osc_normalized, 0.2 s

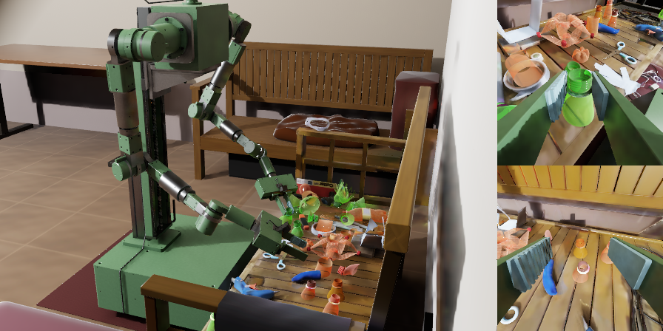R 571 -338 160, 85 24 -48, 26 -96 -1, 68. L 419 68 85, 58 -59 -56, -69 -72 4, 29. Base. Camera 871 -1656 916, -31 89 -34, 94 33 0

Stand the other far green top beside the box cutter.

[0.000, 0.000, 0.000, 0.000, 0.000, 0.000, -0.59, -0.013, 0.002, -0.028, -0.006, 0.009, 0.006, 0.43, 0.000, 0.000, 0.000]
